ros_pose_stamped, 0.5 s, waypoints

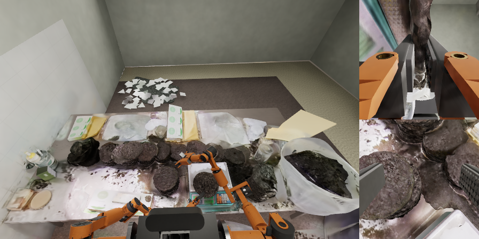R 544 3 369, 42 49 -77, 76 -64 0, 71. L 342 -172 201, 66 -75 0, 0 0 100, 9. Camera -60 -20 1447, 69 0 -73, -3 -100 -3
right_pose: {position: {x: 0.5438, y: 0.0031, z: 0.3689}, orientation: {x: -0.852, y: -0.396, z: -0.311, w: 0.143}}
right_gripper: {position: 0.0711}
left_pose: {position: {x: 0.3418, y: -0.1718, z: 0.2015}, orientation: {x: 0.662, y: 0.250, z: 0.249, w: 0.661}}
left_gripper: {position: 0.0088}

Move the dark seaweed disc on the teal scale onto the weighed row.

right_pose: {position: {x: 0.5438, y: 0.0031, z: 0.3689}, orientation: {x: -0.852, y: -0.397, z: -0.311, w: 0.144}}
right_gripper: {position: 0.0726}
left_gripper: {position: 0.0378}
